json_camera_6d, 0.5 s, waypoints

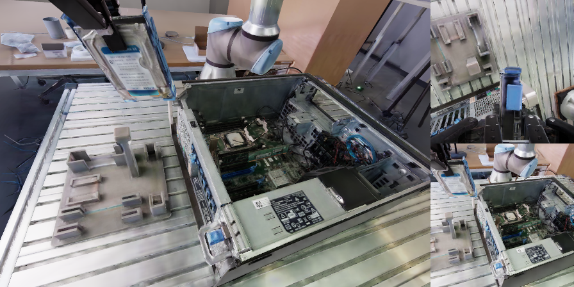R -145 -161 275, 6 48 88, 0 -88 48, 26. Camera 416, 12 -69 -72
{"arm": {"position": [-0.145, -0.161, 0.275], "rotation": [-0.998, 0.032, 0.051, -0.004, -0.879, 0.476], "gripper": 0.026}}

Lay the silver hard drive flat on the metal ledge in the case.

{"arm": {"position": [-0.071, -0.191, 0.254], "rotation": [-0.963, -0.085, 0.256, 0.169, -0.930, 0.327], "gripper": 0.000}}
